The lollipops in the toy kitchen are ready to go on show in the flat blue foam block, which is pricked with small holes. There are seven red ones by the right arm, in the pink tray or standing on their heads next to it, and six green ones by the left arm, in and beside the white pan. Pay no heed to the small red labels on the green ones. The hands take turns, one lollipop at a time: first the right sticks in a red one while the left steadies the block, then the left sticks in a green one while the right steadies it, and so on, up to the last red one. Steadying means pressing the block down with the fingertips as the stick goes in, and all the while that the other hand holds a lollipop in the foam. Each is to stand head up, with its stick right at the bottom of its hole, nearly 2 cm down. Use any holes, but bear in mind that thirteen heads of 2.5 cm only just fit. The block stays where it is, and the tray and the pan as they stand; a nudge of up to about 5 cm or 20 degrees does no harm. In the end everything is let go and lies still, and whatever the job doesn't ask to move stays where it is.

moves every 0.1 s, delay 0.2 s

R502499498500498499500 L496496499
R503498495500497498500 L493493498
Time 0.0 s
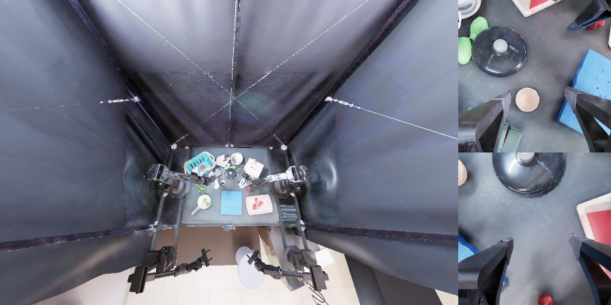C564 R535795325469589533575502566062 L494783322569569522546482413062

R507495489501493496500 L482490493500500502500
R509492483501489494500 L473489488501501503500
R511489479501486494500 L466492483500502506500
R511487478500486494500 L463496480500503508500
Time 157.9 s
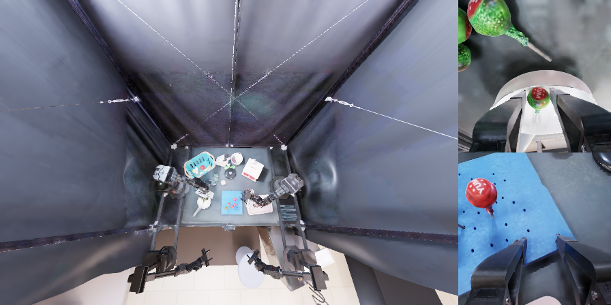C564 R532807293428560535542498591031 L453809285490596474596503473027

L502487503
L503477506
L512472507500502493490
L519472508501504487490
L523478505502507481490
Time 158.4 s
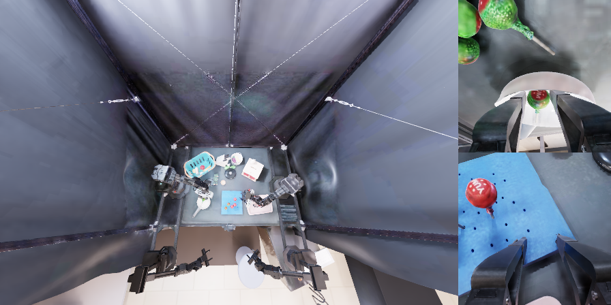C564 R532807293428560535542498591031 L452804286489596474596503471027

L526483503502509478490
L525488501503510477490
L522491501504511478490
L522491500504511478490
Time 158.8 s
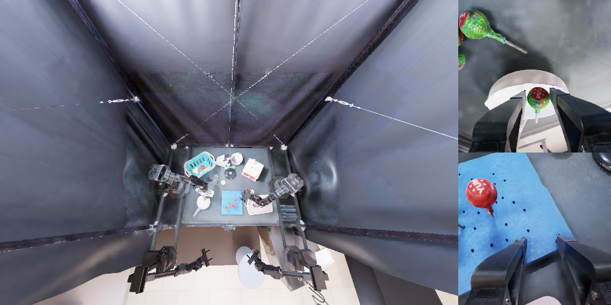C564 R532807293428560535542498591031 L460799287509597476591482462027

L523491500504511478490
L524491500505511478490
L524491500506511479490
L524491500506511479490
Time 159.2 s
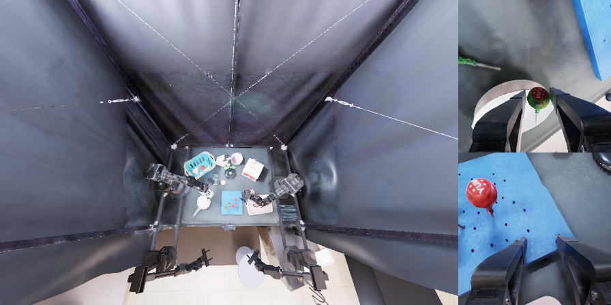C564 R532807293428560535542498591031 L467797288532592479576462448027

L525490499507512479490
L525490499508512479490
L526490499508512479490
L526489499508511479490
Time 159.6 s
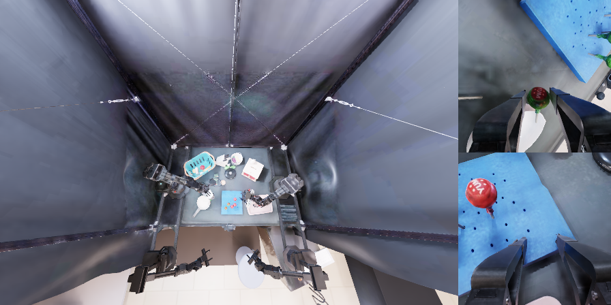C564 R532807293428560535542498591031 L474795288548586481560452436026

L526491500509510480490
L527491499510511480490
L527491499511511480490
L527490499511511480490
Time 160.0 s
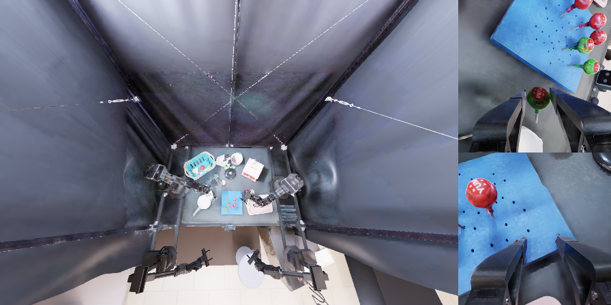C564 R532807293428560535542498591031 L483792288565574482539448424026

L527490498511510480490
L527490498512510480490
L527490498512509480490
L528490498511508480490
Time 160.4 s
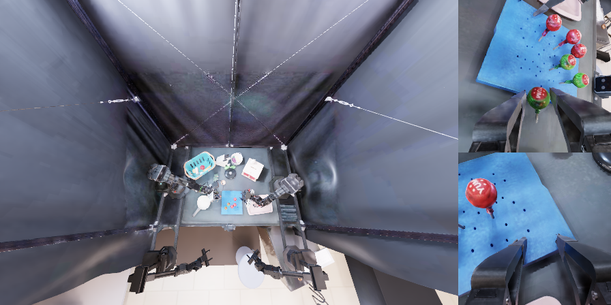C564 R532807293428560535542498591031 L491790288578561483517454413026

L528488498512508480490
L529487498512508480490
L530485498512507479490
L532483500512506478490
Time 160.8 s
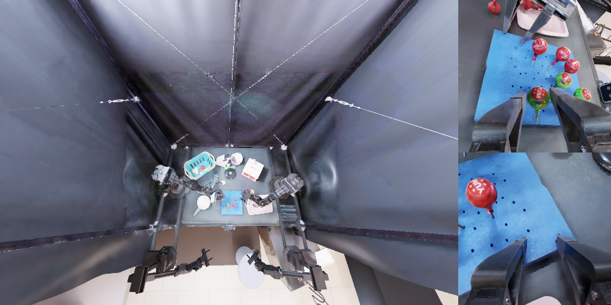C564 R532807293428560535542498591031 L499789287587546482499466406026

L531483501511505479490
L523486501507503484490
L520487501506502486490
L519486501506502487490
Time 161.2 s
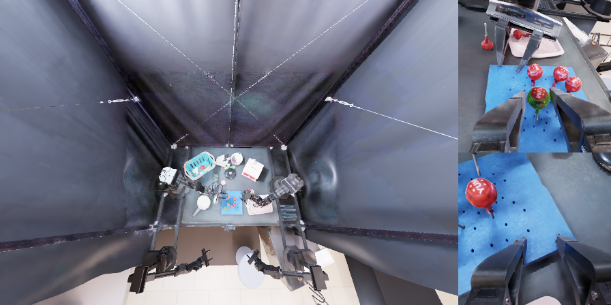C564 R532807293428560535542498591031 L507787287593530481486481403026

L519487501505501488490
L514488502503501491490
L512490502503501492490
L512491503503500491490
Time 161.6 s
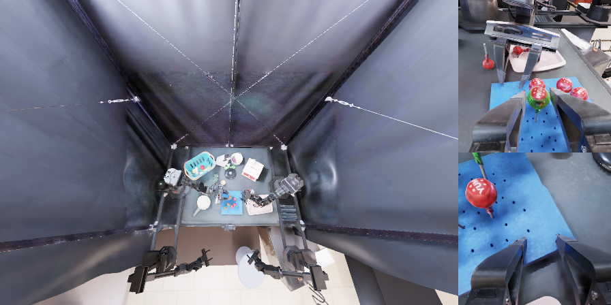C564 R532807293428560535542498591031 L511786286596521480482489402026

L512491502502500492490
L510493502501500494490
L507496502500500495490
L506496502500499496490
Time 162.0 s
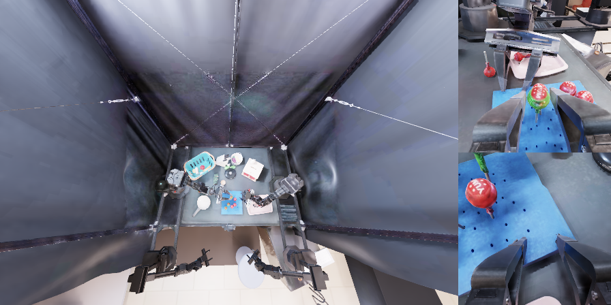C564 R532807293428560535542498591031 L513787286596517480481493402026

L506494502500499496490
L505492502500499497490
L505490501499500497490
L505490501499500497490
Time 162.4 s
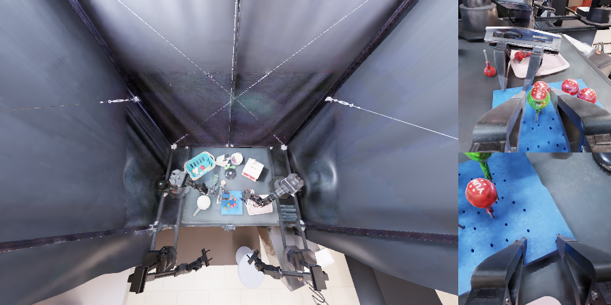C564 R532807293428560535542498591031 L513788287597517480481494402026

L505490501499500497490
L505490502499499497490
L505490502499499497490
L505490502499499497490
L505490501499500497490
L505490501499500497490
L505490502499499497490
L505490502499499497490
L505490502499499497490
L505490501499500497490
L505490501499500497490
L505490502499499497490
L505490502499499497490
L505490502499499497490
L505490501499500497490
L505490501499500497490
L505490502499499497490
L505490502499499497490
L505490502499499497490
L505490501499500497490
L505490501499500497490
L504492503499499500490
L504493504500499504490
L503492506501499507490
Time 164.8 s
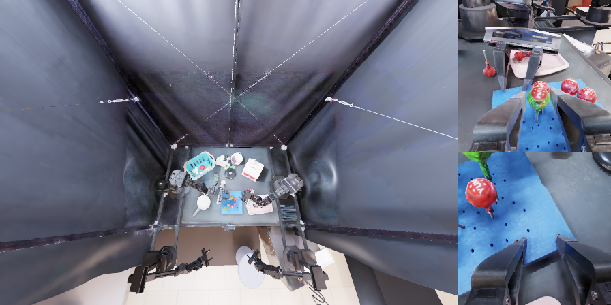C564 R532807293428560535542498591031 L513789286596518480481494402026

L503491507501499508490
L504491506500498505490
L504493505
L504492504
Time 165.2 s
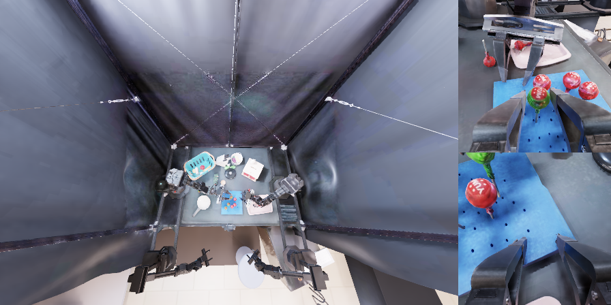C564 R532807293428560535542498591031 L513790287594529481482494402026

L504493503
L504493503
L504492503
L504493503
L504493503
L504493502
L504493502
L504493502
L503493502
L503493501
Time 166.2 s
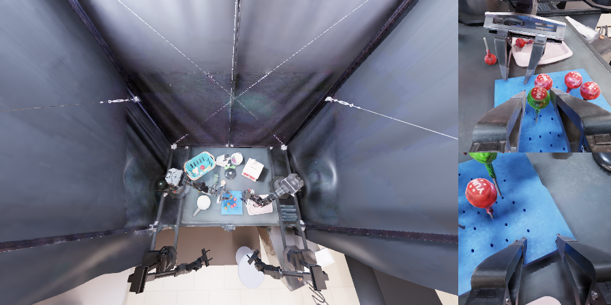C564 R532807293428560535542498591031 L513790288594529481483494402026

L502494501
L502494501
L502494500
L502494500
L502494500
L502494500
L502494500
L502494500
L502494500
L502494500
L502494500
L502494500
L501496500
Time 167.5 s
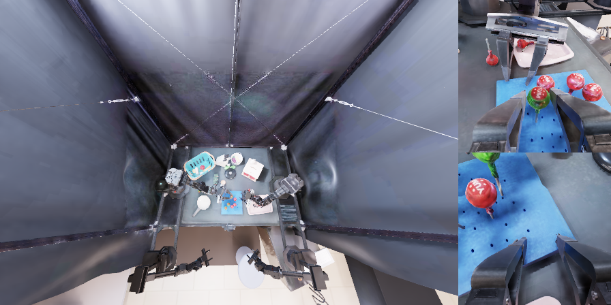C564 R532807293428560535542498591031 L514789288594529482483493402026

L501497500
L500498500
L500498499
L500498499
L499498499
L498498498
L498501498
L499504498
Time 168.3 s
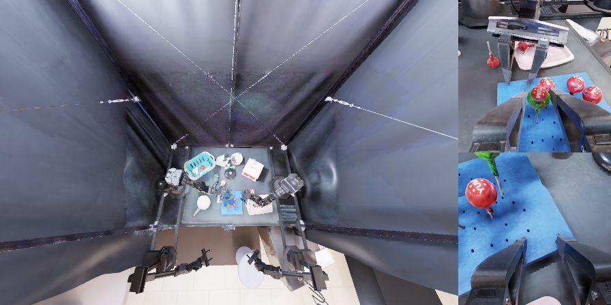C564 R532807293428560535542498591031 L514788288594528482483493402026

L498507498
L497511498
L497513498
L497514498
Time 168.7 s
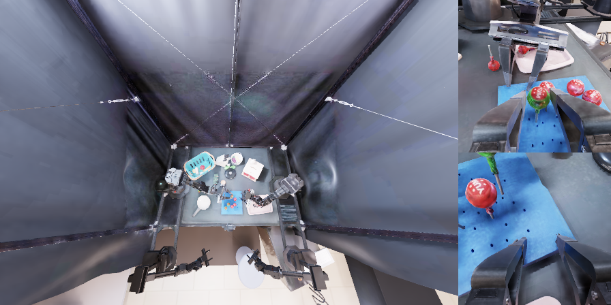C564 R532807293428560535542498591031 L514788288595526482483493402026

L497515498
L497515498
L497515498
L497515498
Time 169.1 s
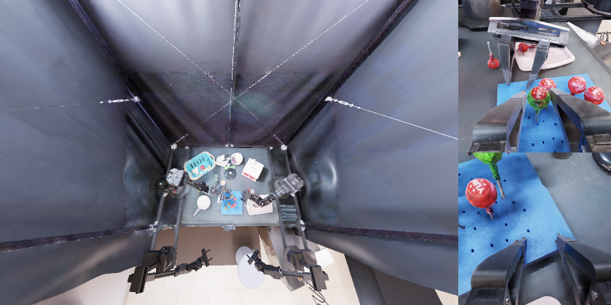C564 R532807293428560535542498591031 L514790288595526482483493402026

L496516498
L496518499501501503490
L495521498501501504490
L500500500500500500490
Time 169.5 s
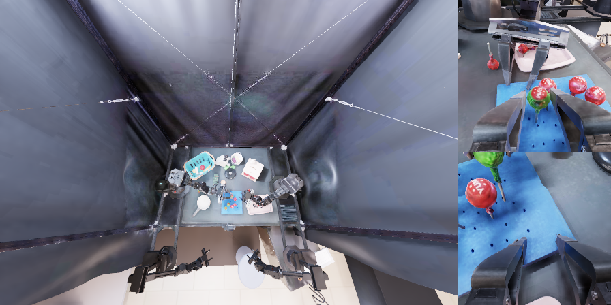C564 R532807293428560535542498591031 L515790288596523482483493402026

L500500500
hold
L499502500
L499502500
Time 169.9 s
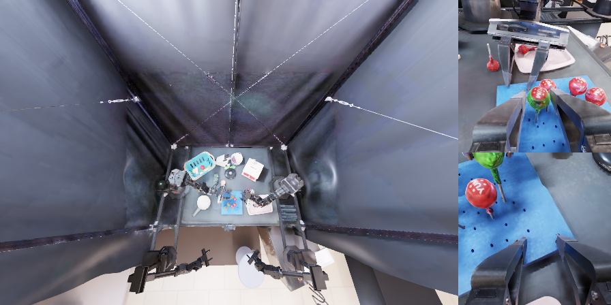C564 R532807293428560535542498591031 L515790288596523482483493402026

L499501500501501503490
L499499500502501505490
L499498500501501504490
L500496500
L497497500
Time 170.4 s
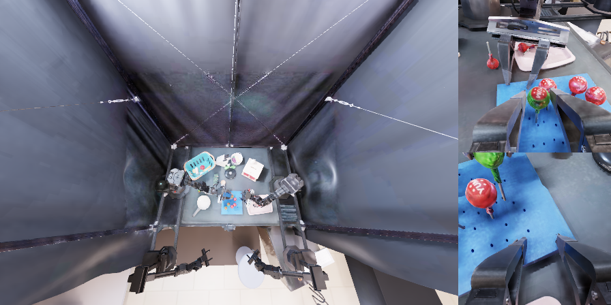C564 R532807293428560535542498591031 L515790288594527482483493402026

L494497500
L491499500
L489502500
L491503499
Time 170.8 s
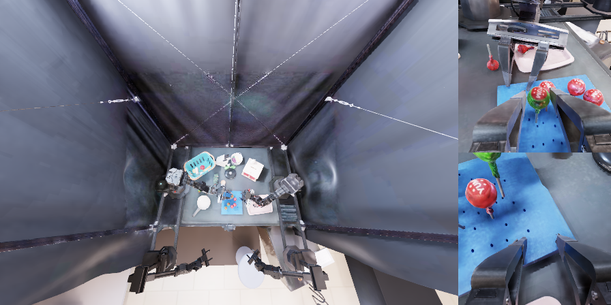C564 R532807293428560535542498591031 L514788288595527481483493402026

L494503498
L495504498
L495504498
L495504498
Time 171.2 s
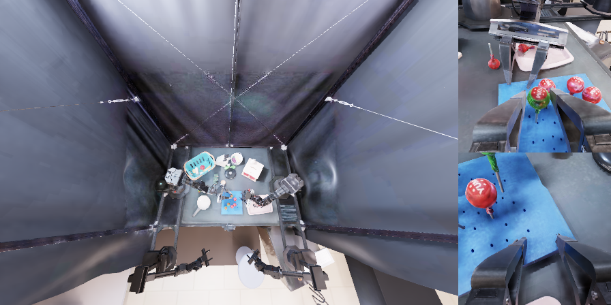C564 R532807293428560535542498591031 L513788289595527482483493402026

L495504498
L496503498
L496503498
L496503498
L496503498
L496503498
L496503498
L497502498
L498502499
L499502498
L499502498
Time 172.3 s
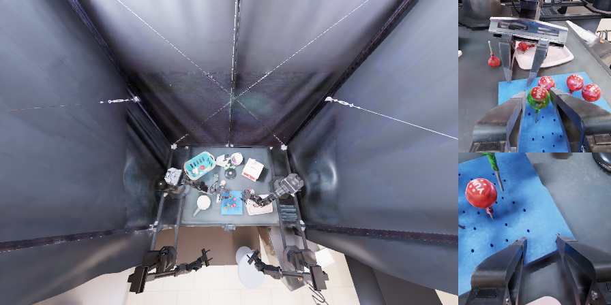C564 R532807293428560535542498591031 L512788288594527481483493402026

hold
L499502499
L499502499
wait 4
L501501499
L502502500
L502502499
L502503499
L502503499
L502503500
L503503500
L503503500
L503503500
L503503500
L503503500
L503503500
L503502500
L503502500
L503502500
L503500500
hold
hold
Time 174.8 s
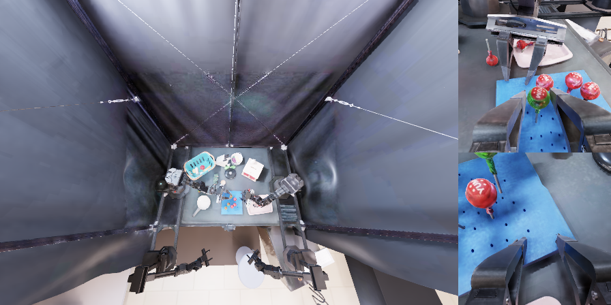C564 R532807293428560535542498591031 L513789288594528481482493402026

hold
L502500500
L503500500
L502503500
L502505500
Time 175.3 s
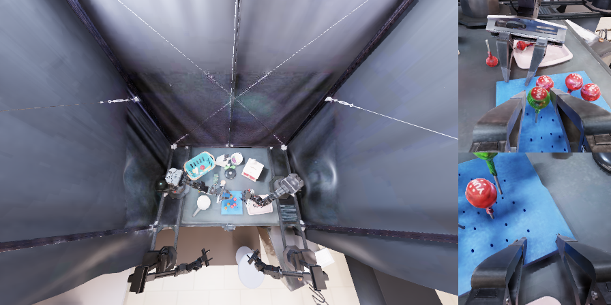C564 R532807293428560535542498591031 L513789288594528481482493402026

L501506500
L500507500
L500507500
L499509500
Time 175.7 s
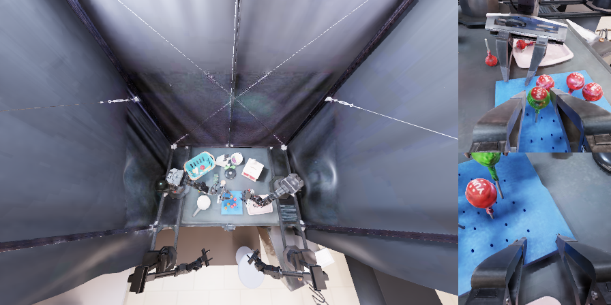C564 R532807293428560535542498591031 L514791288594527481482493402026

L499508501
L499508501
L499508501
L499508501
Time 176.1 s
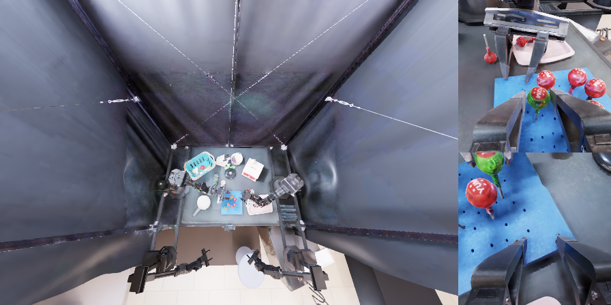C564 R532807293428560535542498591031 L514793288594527481482493402026

L499508500
L498509500
L498511501
L500500500500500500490
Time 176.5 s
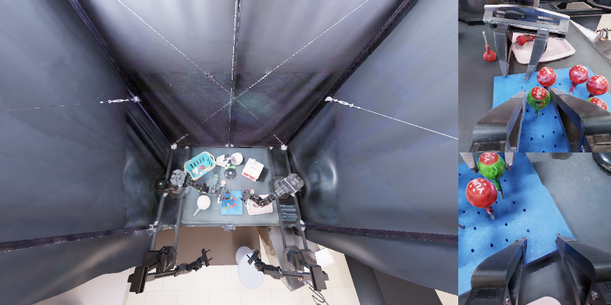C564 R532807293428560535542498591031 L514794288595525481482493402026

hold
hold
hold
hold
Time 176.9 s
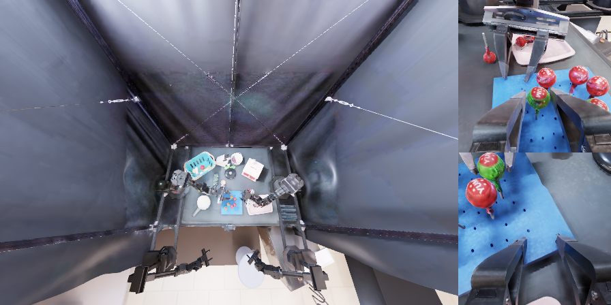C564 R532807293428560535542498591031 L514794288595525481482493402026

L499501500500500500514
L499501500500500500505
hold
hold
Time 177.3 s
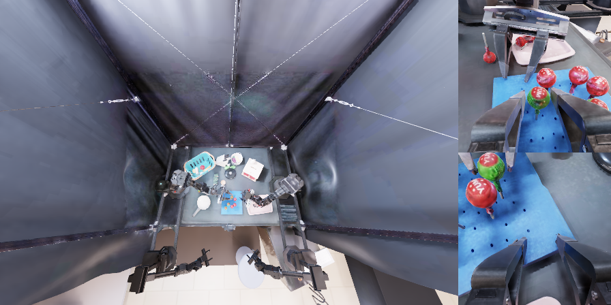C564 R532807293428560535542498591031 L514794288595525481482493402034

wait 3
L494499501
L488498503
R502495500 L478501506502496503500
R503489500 L472501509504493505500
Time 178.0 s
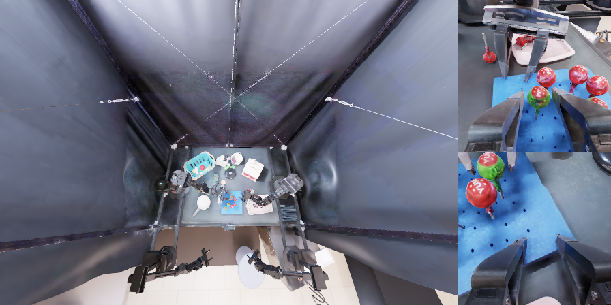C564 R532807293428560535542498591031 L513795288595526481482493402032

R506481498497500500500 L466508511505489510500
R507474495494499502500 L464514513505487513500
R508477493487499505519 L468520512504487513500
R509484493481499506519 L473523512502488512500
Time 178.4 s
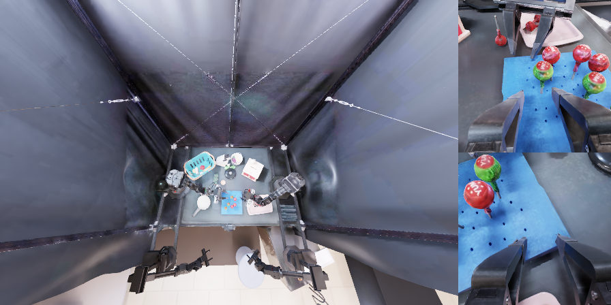C564 R534802293429562532543502590035 L502799292593538496496500400032

R510489495478500505511 L483520508501493507500
R509489496478500504500 L491516505500496504500
R509490495478500503500 L496512503
R509492495478501503500 L496511502
